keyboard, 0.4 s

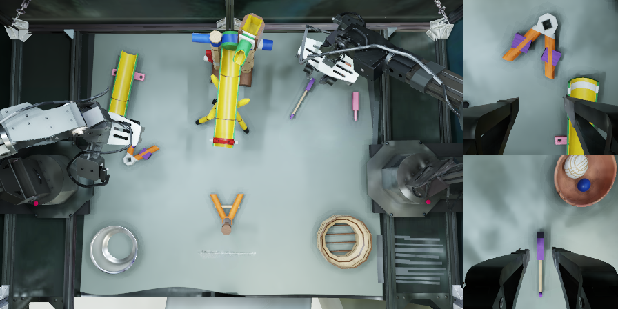R 226 800 266, 0 100 0, 87 0 -50, 25. L -254 743 117, 4 100 4, -97 3 24, 44. Camera 854, 0 100 7, 100 0 0

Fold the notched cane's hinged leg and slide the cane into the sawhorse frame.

L> a4 f24 k1 q1
